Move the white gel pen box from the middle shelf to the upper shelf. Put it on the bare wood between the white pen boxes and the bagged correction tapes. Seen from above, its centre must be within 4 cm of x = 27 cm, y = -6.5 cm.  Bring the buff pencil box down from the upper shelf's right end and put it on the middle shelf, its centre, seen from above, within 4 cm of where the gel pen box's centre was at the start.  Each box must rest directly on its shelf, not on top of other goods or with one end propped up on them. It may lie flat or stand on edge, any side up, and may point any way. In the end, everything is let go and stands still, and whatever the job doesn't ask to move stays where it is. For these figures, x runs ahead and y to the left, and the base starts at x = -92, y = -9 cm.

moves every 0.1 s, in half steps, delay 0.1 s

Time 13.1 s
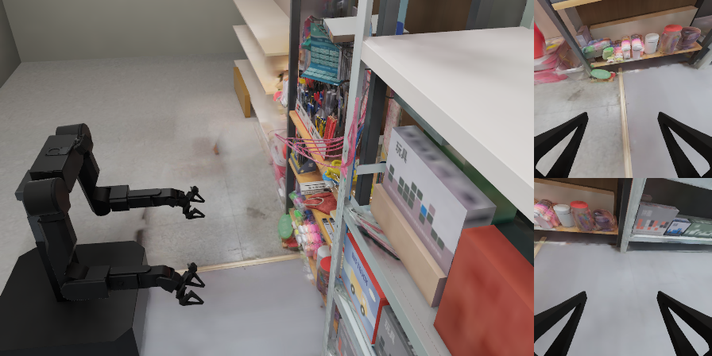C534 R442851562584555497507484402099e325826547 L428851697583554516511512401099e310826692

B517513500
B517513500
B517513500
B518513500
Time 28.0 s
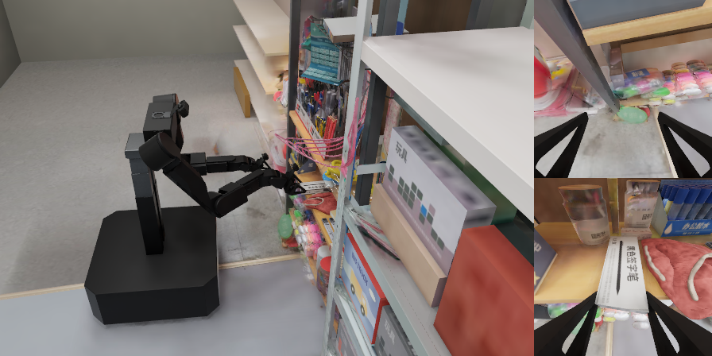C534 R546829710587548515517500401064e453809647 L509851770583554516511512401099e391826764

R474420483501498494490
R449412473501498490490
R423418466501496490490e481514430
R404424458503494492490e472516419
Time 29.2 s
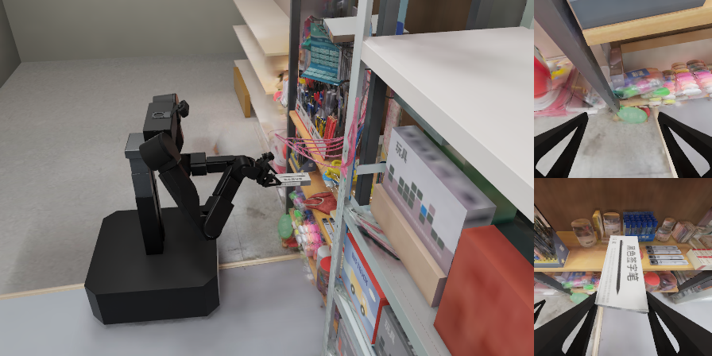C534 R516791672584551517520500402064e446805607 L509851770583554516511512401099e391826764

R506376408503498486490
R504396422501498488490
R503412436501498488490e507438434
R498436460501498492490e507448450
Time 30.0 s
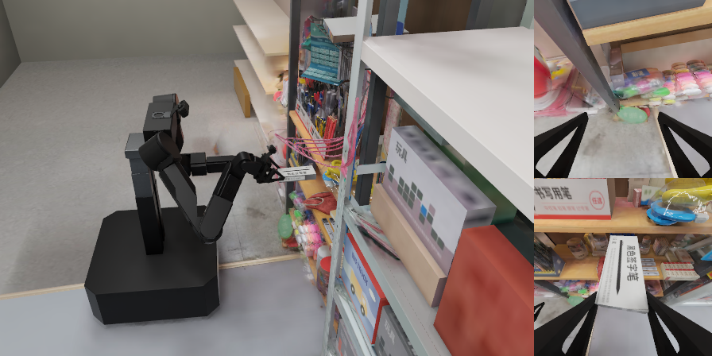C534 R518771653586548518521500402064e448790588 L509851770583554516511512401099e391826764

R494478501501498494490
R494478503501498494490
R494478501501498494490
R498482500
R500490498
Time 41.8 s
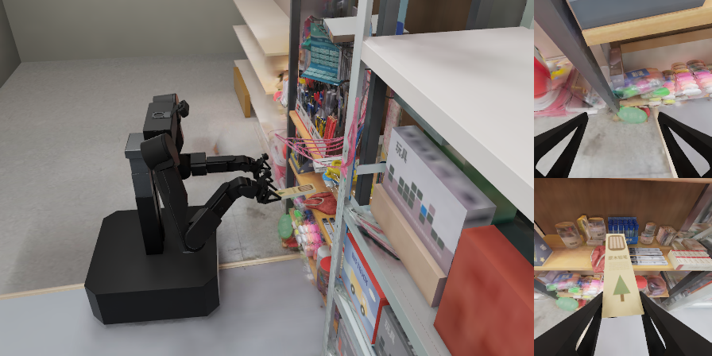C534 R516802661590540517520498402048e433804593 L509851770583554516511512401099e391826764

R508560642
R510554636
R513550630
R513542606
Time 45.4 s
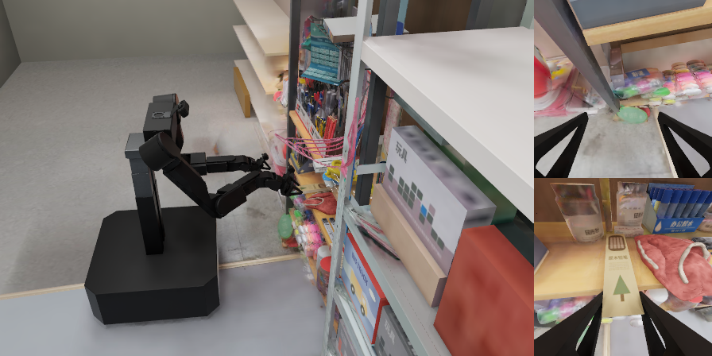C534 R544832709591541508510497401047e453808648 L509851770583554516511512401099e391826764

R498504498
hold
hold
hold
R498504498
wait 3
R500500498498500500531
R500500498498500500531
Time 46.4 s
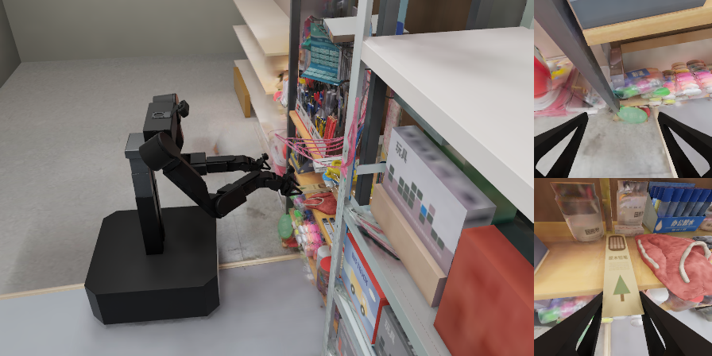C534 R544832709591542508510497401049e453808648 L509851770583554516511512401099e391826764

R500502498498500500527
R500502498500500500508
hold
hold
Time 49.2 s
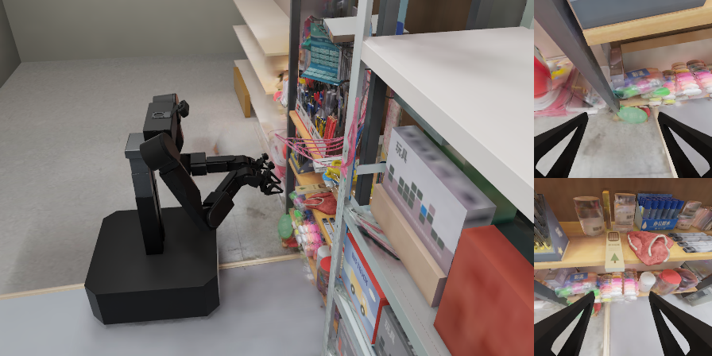C534 R520823702590543508510497401076e444815635 L509851770583554516511512401099e391826764

hold
hold
hold
hold
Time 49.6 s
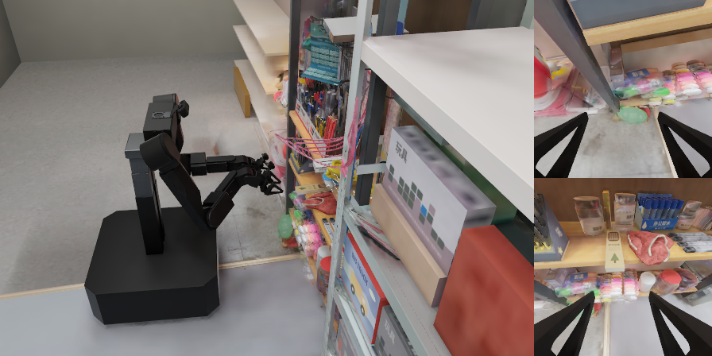C534 R520823702590543508510497401076e444815635 L509851770583554516511512401099e391826764

hold
hold
hold
hold
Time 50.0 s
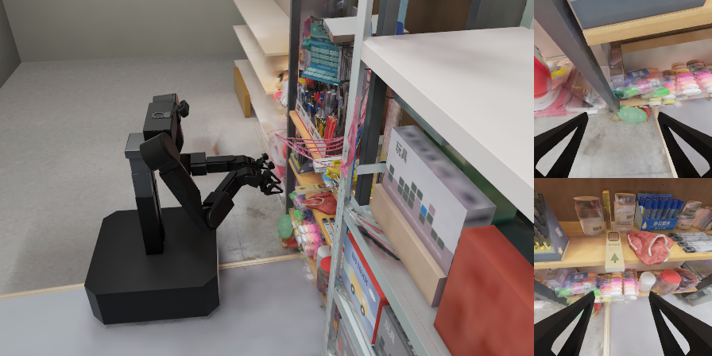C534 R520823702590543508510497401076e444815635 L509851770583554516511512401099e391826764

done
